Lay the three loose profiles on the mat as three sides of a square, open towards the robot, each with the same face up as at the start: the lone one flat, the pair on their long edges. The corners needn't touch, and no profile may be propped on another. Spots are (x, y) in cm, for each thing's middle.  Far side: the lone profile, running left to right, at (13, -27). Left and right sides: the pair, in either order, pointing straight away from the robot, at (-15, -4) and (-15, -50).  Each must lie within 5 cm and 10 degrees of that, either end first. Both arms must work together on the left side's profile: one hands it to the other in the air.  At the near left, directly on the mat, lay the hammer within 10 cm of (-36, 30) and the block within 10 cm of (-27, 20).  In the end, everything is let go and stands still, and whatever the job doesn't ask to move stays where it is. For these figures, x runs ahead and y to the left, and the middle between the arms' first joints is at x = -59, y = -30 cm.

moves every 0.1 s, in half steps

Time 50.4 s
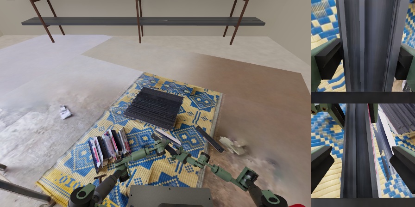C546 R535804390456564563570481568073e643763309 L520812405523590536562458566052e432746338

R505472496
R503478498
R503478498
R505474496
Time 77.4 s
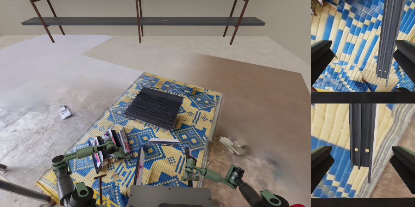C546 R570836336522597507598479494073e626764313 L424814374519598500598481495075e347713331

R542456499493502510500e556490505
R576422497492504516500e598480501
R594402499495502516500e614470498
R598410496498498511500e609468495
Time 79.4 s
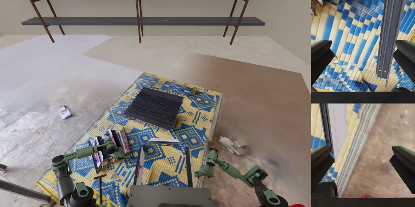C546 R592813335509600503599491494073e653757313 L424814374519598500598481495075e347713331

done
